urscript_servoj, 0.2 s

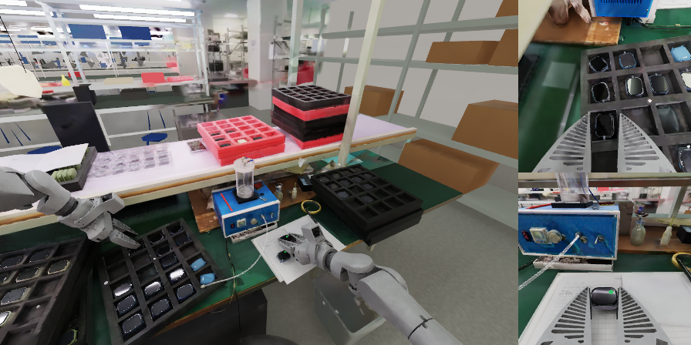R joints -74 -24 -18 -98 16 -24 12, 466 -83 25, 76 45 -47, 51 -86 -1, 46. L joints -31 66 147 -61 -61 -6 -45, 414 476 76, 32 -32 -89, -82 -56 -9, 45. Base. Camera -115 26 671, 86 0 -51, 0 -100 0
servoj([-1.2907, -0.4180, -0.3148, -1.7040, 0.2809, -0.4168, 0.2055]) # right
rq_move(157) # right
servoj([-0.5342, 1.1536, 2.5674, -1.0687, -1.0571, -0.0997, -0.7846]) # left
rq_move(159) # left
set_base([0.000, 0.000, 0.0000])

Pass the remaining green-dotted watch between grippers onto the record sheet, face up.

servoj([-1.2860, -0.4127, -0.3209, -1.6763, 0.2762, -0.3919, 0.2084]) # right
rq_move(165) # right
servoj([-0.4232, 1.0837, 2.5145, -0.9134, -1.1256, -0.1507, -0.8681]) # left
rq_move(157) # left
set_base([0.000, 0.000, 0.0002])
